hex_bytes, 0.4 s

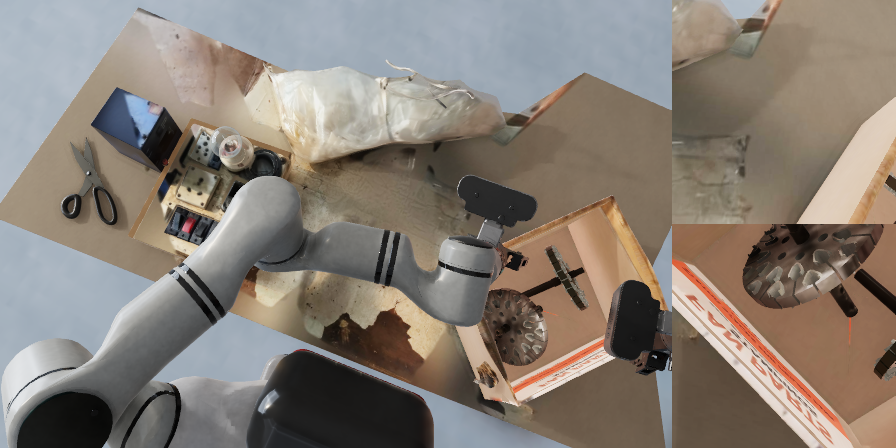R 483 778 30, 20 98 -2, 29 -4 96, 64. L 266 778 177, 42 87 28, 85 -26 -47, 63. Camera 973, 0 96 27, 100 0 0

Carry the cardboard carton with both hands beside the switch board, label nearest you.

8187FC8E68008008000007BE7E18D580080080000E
